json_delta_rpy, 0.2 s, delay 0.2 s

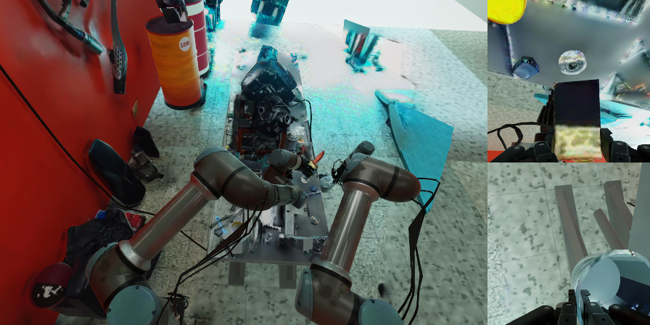R 789 -479 -70, 2 21 -98, 18 96 22, 8. L 734 -291 121, 40 -65 -64, 88 47 7, 53. Camera -108 46 1123, 65 1 -76, 4 -100 2

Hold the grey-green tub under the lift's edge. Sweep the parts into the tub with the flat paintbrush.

{"right": {"position": {"x": 0.0, "y": 2.2, "z": 0.0}, "grip": 0.00}, "left": {"position": {"x": -0.8, "y": 1.0, "z": -1.2}, "grip": 0.16}}
